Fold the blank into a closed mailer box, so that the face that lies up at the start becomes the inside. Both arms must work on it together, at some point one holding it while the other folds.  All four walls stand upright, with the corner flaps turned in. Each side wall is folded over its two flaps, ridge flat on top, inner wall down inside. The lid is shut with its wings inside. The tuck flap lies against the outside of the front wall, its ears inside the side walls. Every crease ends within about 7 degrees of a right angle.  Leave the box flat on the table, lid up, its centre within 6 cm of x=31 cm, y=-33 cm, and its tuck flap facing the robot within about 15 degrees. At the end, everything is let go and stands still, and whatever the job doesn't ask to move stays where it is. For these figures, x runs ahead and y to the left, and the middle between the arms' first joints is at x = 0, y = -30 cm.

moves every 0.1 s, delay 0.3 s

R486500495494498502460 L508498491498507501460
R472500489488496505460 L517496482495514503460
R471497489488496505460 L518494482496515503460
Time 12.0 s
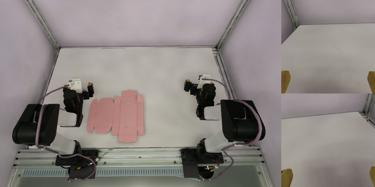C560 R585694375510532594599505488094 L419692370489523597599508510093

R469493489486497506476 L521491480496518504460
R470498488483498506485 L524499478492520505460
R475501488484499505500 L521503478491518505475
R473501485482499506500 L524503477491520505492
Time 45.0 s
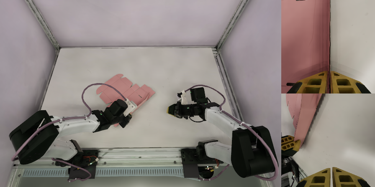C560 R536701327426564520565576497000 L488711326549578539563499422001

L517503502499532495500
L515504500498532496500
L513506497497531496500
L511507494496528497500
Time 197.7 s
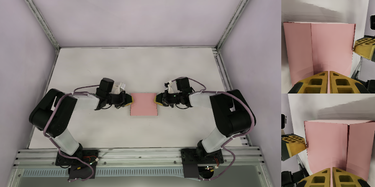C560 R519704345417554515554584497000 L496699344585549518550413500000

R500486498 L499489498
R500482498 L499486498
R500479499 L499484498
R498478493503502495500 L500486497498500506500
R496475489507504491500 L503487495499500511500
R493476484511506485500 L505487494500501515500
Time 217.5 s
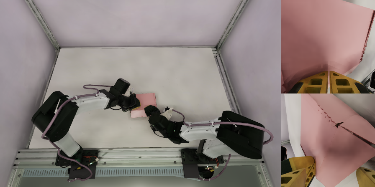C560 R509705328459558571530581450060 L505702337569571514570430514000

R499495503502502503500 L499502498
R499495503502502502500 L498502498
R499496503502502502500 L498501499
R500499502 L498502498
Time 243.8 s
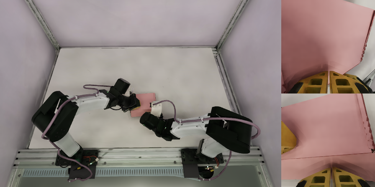C560 R513710332477564574596528505000 L505702337569571515570430514000

R506507511509502499500 L499501499
R507507508507502499500 L499501498
R506505507506502499500 L499502498
R507503506504502499500 L499502498
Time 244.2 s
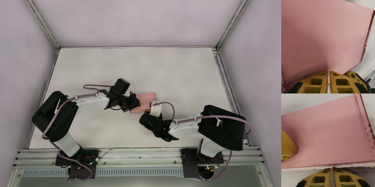C560 R513711334478559577595530505000 L505702338569571515570430514000

R507503505504502499500 L499501498
R507504505504502499500 L499502498
R507504505503502499500 L499502498
R507503504503502499500 L498502498
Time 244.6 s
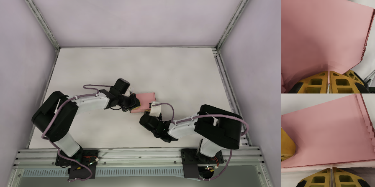C560 R512712334477557579596529506000 L505702338569571515570430514000

R506502504502502499500 L498502498
R506502503 L499502498
R506502503 L499502498
R505502502 L499502498
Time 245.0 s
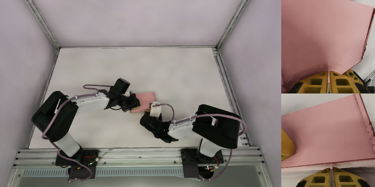C560 R513712335477555580595529507000 L505702338569571515570430514000

R504501501 L498502498
L499502497
L499501497
L499502498
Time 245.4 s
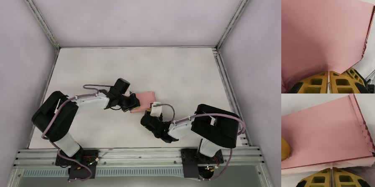C560 R514712336479555581596528506000 L505702338569571515570430514000

L498502498
R501498493 L498501498
R502497487 L499501498
R504494488501492499500 L499501498
R503491489501483499500 L499501498
R499488490501475499500 L499502498
R490485493501469501500 L499502498
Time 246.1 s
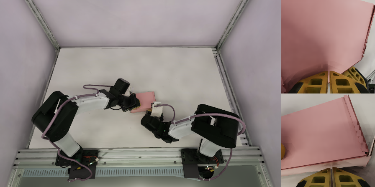C560 R516713336481554582596527504000 L505702338569571515570430514000

R483484492501465502500 L499502498
R479484490501462503500 L499503498
R477483489502460503500 L499503498
R476482487502458503500 L499503498
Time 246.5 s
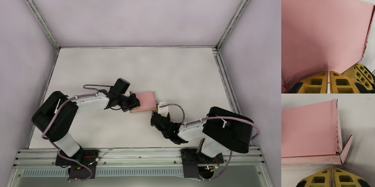C560 R524711336475555580597520517000 L505702338569571515570430514000

R477481486503457503500 L498504498
R477481485503456503500 L498504498
R479484483502456502500 L499504498
R480488480501455501500 L499504498
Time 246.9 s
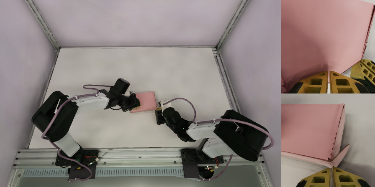C560 R527708338456555571589516543000 L505702338569571515570430514000

R480487479501455501500 L499504498
R478481482502454502500 L498504499
R478477485503454503500 L498504498
R480478485502454504500 L499504498
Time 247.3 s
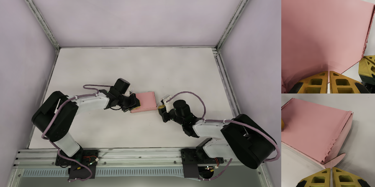C560 R529708340443557560578512562000 L505702338569571515570430514000

R482483482500455503500 L499504498
R484488479499456503500 L499504498
R485488478498456504500 L498504499
R487488480498458505500 L498504498
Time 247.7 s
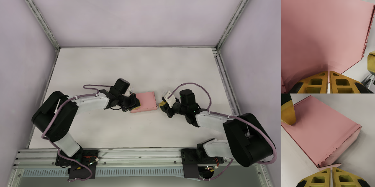C560 R530704344430559541553505584000 L505702338569571515570430514000

R487487481498459506500 L499504498
R487487480497460507500 L499504498
R487487480496462508500 L499504498
R488486480495466508500 L498504499
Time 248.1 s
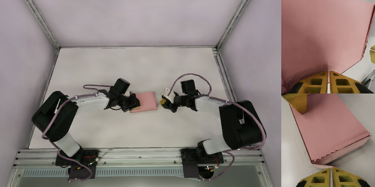C560 R530705347425564518524501597000 L505702338569571515570430514000

R488485478494472509500 L498504498
R488484478493474510500 L498504499
R488484481492475510500 L499504498
R488483485492478510500 L499504498
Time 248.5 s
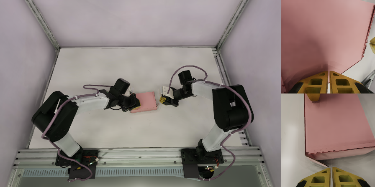C560 R529706350427568497494497600000 L505702338569571515570430514000

R488482483492485510500 L499504498
R488481480491491510500 L498504499
R488481480490495509500 L498504499
R487482484490497509500 L499504498
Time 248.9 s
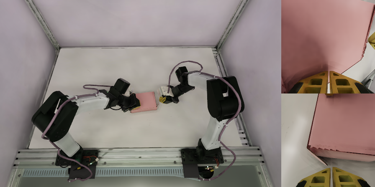C560 R529707350430569483473496596000 L505702338569571515570430514000

R487482486490498509500 L499504498
R487482488491499509500 L499504498
R487484488491500509500 L498504499
R489486488491500509500 L498504498
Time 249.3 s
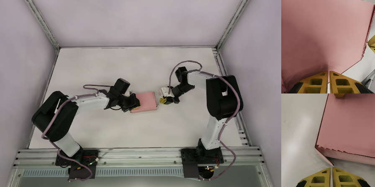C560 R529707349430569480469497595000 L505702338569571515570430514000

R490488490493500508500 L499504498
R491490493495500506500 L499504498
R493493496497500505500 L498504498
R496496499499501503500 L498504499
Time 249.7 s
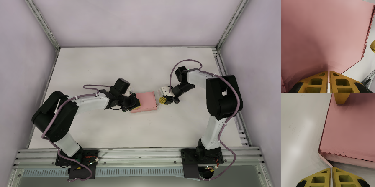C560 R528704347428565476469501595000 L505702338569571515570430514000

R498498501 L498504498
L499504498
L499504498
L498504498
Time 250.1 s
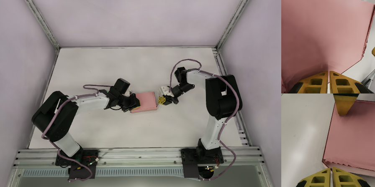C560 R526703345425561474469502595000 L505702338569571515570430514000

L498504499
L498504499
L499504498
L499504498
L499504498
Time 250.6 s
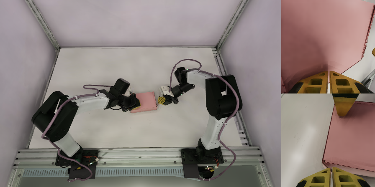C560 R526702345425561474470502595000 L505702338569571515570430514000

L498504499
L498504499
L498504499
R501501499 L499504498
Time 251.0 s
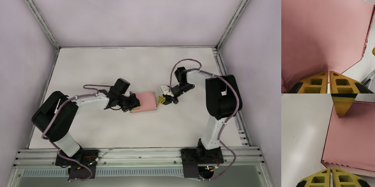C560 R526703346425561475470502595000 L505702338569571515570430514000

L499504498
L499504498
L499504498
R500502500 L499504498
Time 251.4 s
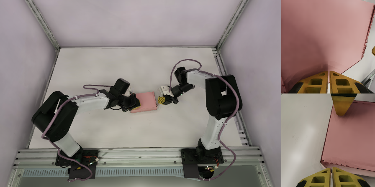C560 R526703346425561475470502595000 L505702338569571515570430514000

R500505501 L498504499
R499508502 L498505499
R499509502 L498505499
R499510502 L499506498
R499511500 L499506498
R499512500498499499500 L499507498
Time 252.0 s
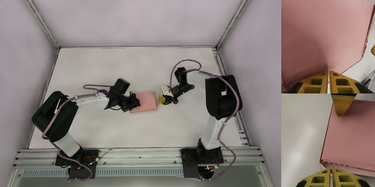C560 R525703346424561476470500595000 L505702338569571515570430514000

R500514499497498499500 L498507499
R500515499497497499500 L498507499
R500515499498497499500 L498507499
R500513500499496499500 L499507498
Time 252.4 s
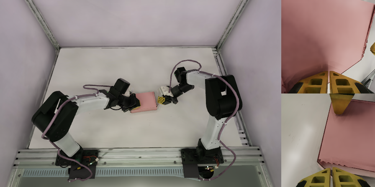C560 R525704346424561477470500595000 L505702338569571515570429514000

R500512500500496499500 L499507498
R500513499500496499500 L498507499
R500513499500496499500 L498507499
R501513498500496499500 L498507499
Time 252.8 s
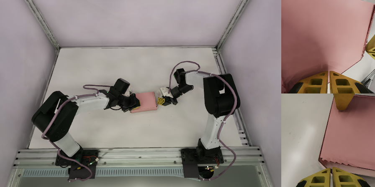C560 R525707346425561474469501595000 L505702338569571515569429514000

R501514497500496499500 L499507498
R501513495499496499500 L499507498
R501513494499495499500 L499507498
R502513493499495499500 L498507499
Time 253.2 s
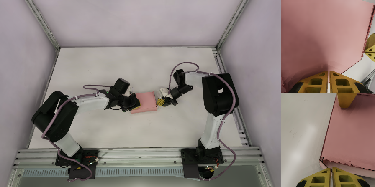C560 R525708345425561473467501594000 L505702338569571515569429514000

R502513491498495498500 L498507499
R503512491498496498500 L498507499
R503512491497496498500 L499507498
R503512490497496498500 L499507498
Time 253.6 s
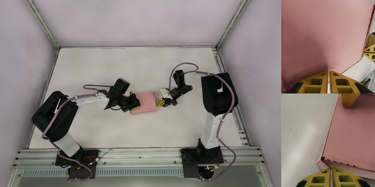C560 R525709345425560472464499593000 L505702338569571515569429514000

R503511490497495498500 L498507499
R503511490496496498500 L498507499
R503511491496497497500 L498507499
R503511491495497497500 L499507498
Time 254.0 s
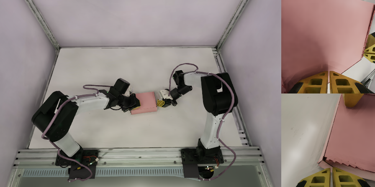C560 R525709344426561472463497593000 L505702338569571515569429514000

R503511491495497497500 L499507498
R503511491495497497500 L499507498
R503509491495498497500 L498507499
R502507493496498497500 L498507499
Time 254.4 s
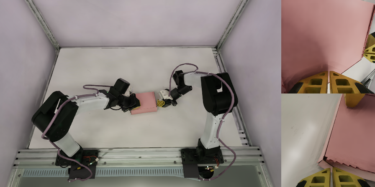C560 R525710344426561471462497592000 L505702338569571515569429514000

R501502496 L498507499
R501497500 L498507498
R500496502 L499507498
R500496503 L499507498
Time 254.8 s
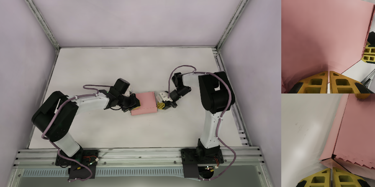C560 R526713342428561467459502591000 L505702338569571515569429514000

R500496504 L498507499
R500496504 L498507499
R500496504 L498507499
R499496504 L499507498
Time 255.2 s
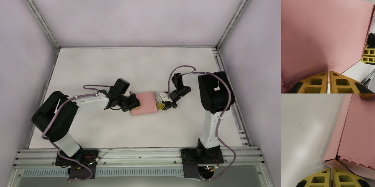C560 R526713341429561466459503591000 L505702338569571515569429514000

R499496503 L499507498
R499497503 L499507498
R500497502 L498507499
R499497502 L498507499
R499498501 L498507499
R499498501 L499507498
R500498501 L499507498
R499498501 L498507498
R499498501 L498507499
R499498501 L498507499
L498507498
L499507498
L499507498
L498507499
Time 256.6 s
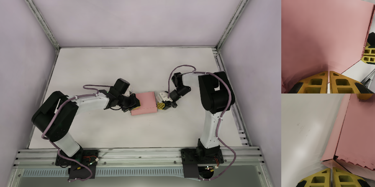C560 R526712341429562466459502591000 L505702338569571515569429514000

R503495501 L498507499
R507490501 L498507499
R507487501496507498500 L499507498
R507487501491513495500 L499507498
R506489499487518492500 L498507498
R505493497484521490500 L498507499
R506498495482523489540 L498507499
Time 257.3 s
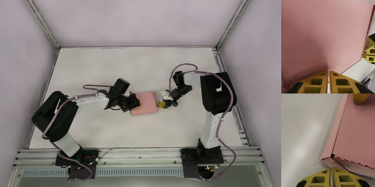C560 R527709343428562469461501592000 L505702338569571515569429514000

R506500498482524489540 L499507498
R505502501483524488540 L499507498
R504503504484524487523 L498507499
R503504504485524487515 L498507499
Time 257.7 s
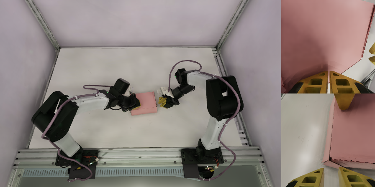C560 R528703342427563475482518597039 L505702338569571515569429514000

R502505505486523487500 L498507499
R500506504486523487500 L499507498
R498506505486523487500 L499507498
R496506505486523487500 L499507498
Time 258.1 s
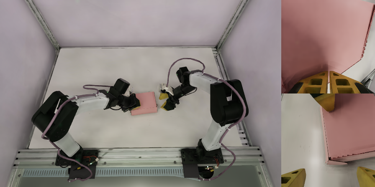C560 R529700343428567482507533594061 L505702338569571515569429514000

R496506506487524487500 L498507499
R495507507487524487500 L498507499
R495507508488524487500 L498507499
R494507509488524487500 L499507498
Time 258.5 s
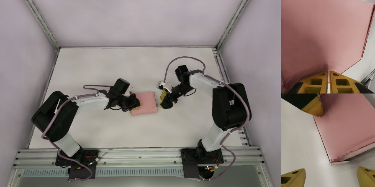C560 R528699342432572485530545584061 L505702338569571515569429514000

R494507511489524487500 L499507498
R493506513490525487500 L498507498
R492504515491525487500 L498507499
R491503517493525487500 L498507499
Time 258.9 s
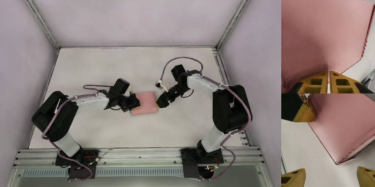C560 R526699340438577486552554567061 L505702338569571515569429514000

R491503517493525488500 L498507498
R491505516493524488500 L499507498
R492506516493524488500 L499507498
R494507515496519490500 L498507499
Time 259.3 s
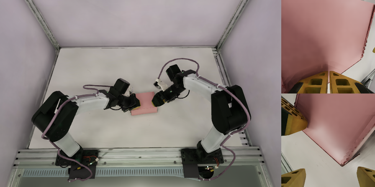C560 R524699339444582487570555546061 L505702338569571515569429514000

R495510514495518490500 L498507499
R495513512493519489500 L498507499
R495512513495516490500 L499507498
R497514510496511492500 L499507498
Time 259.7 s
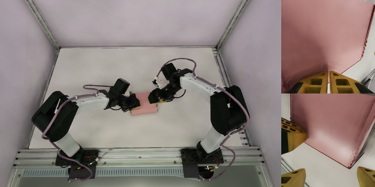C560 R521697339448585490580552529061 L505702338569571515569429514000

R501516508498507493500 L498507498
R503516507499504494500 L498507499
R502515507500502494500 L498507499
R502515507500502495500 L498507498
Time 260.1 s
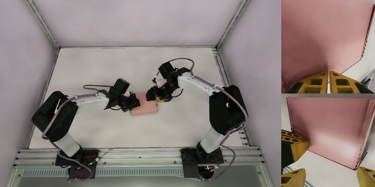C560 R519696340451587492585550515061 L505702338569571515569429514000

R501513506501501496500 L499507498
R500507505 L499507498
R499502505 L498507499
R499501503 L498507499
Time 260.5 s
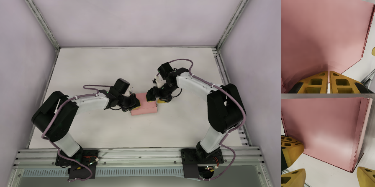C560 R520699341454588491587547512061 L505702338569571515569429514000

R498501503 L498507499
R498500503 L499507498
R498500502 L499507498
L498507498
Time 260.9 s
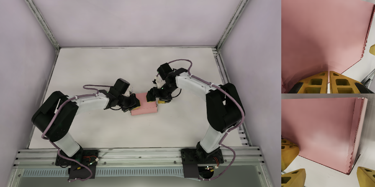C560 R521700341456589492589545512061 L505702338569571515569429514000

L498507499
L498507499
L498507498
L499507498
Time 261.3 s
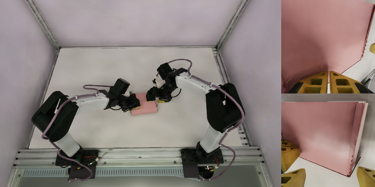C560 R520700342455589493588545513061 L505702338569571515569429514000

R499502498 L499507498
R497505496 L498507498
R497505496 L498507499
R498508495 L498507498
R500512494 L498507498
R502512494497501499500 L498507498
R502512493497501499500 L498507498
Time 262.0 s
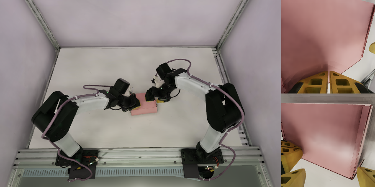C560 R519700342455589494588546515061 L505702338569571515569429514000

R502512494 L498507498
R503513493 L498507498
R503515492 L498507499
R500500500500500500500 L498507499
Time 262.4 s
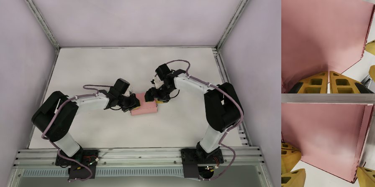C560 R518702342455589494588546514061 L505702338569571515569429514000

L498507498
L499507498
L499507498
R500499500499500499500 L498507498
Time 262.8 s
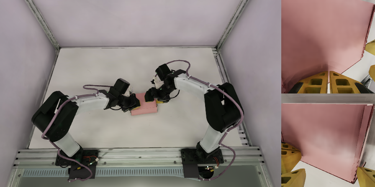C560 R518702342454589494588546514061 L505702338569571515569429514000

R499497500497500499500 L498507499
R497497499 L498507499
R495497497 L498507498
R495498494 L499507498
R494499493 L499507498
R496502495 L498507499
R498503497 L498507499
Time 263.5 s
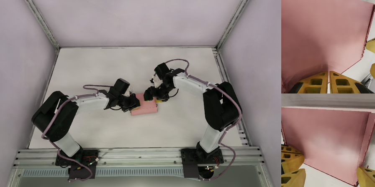C560 R516701343454589494588546514061 L505702338569571515569429514000

R501504498 L498507498
R502505498 L499507498
R503505498 L498507498
R504505498 L498507499
